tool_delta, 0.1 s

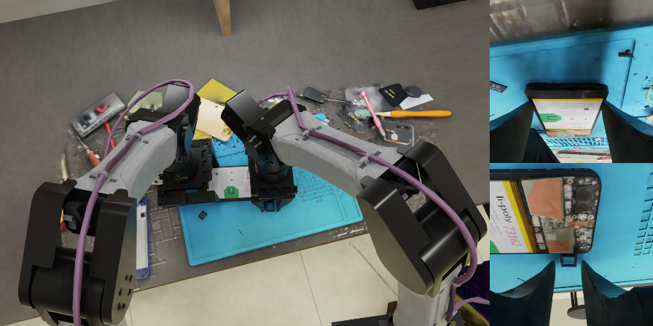R 48 793 222, 0 100 -2, 100 0 5, 26. L -63 794 265, 12 99 0, -6 1 100, 69. Camera 809, 0 93 36, 100 0 0

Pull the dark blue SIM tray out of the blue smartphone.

R500500500500500500495 L500500500500500500490
